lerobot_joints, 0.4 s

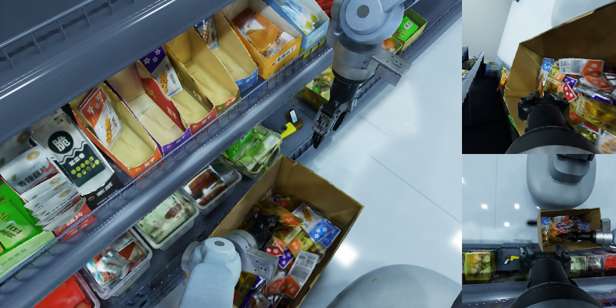R joints 52 59 -121 97 -18 30 -23, 420 -184 506, -5 13 -99, -5 99 13, 75. L joints 13 -61 72 -62 32 -25 -2, 402 -38 304, 7 -76 -65, -38 58 -72, 15. Camera 228 291 1179, 38 -37 -85, -69 -72 0
{"right_j1.pos": 52.0, "right_j2.pos": 59.1, "right_j3.pos": -120.9, "right_j4.pos": 97.2, "right_j5.pos": -18.4, "right_j6.pos": 29.7, "right_j7.pos": -22.7, "right_grip.pos": 73, "left_j1.pos": 13.1, "left_j2.pos": -61.4, "left_j3.pos": 71.9, "left_j4.pos": -62.1, "left_j5.pos": 32.5, "left_j6.pos": -25.5, "left_j7.pos": -1.7, "left_grip.pos": 14}

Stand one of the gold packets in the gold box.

{"right_j1.pos": 52.0, "right_j2.pos": 59.1, "right_j3.pos": -120.9, "right_j4.pos": 97.2, "right_j5.pos": -18.4, "right_j6.pos": 29.7, "right_j7.pos": -22.7, "right_grip.pos": 73, "left_j1.pos": 13.4, "left_j2.pos": -61.8, "left_j3.pos": 72.0, "left_j4.pos": -60.7, "left_j5.pos": 32.9, "left_j6.pos": -25.8, "left_j7.pos": -2.4, "left_grip.pos": 10}
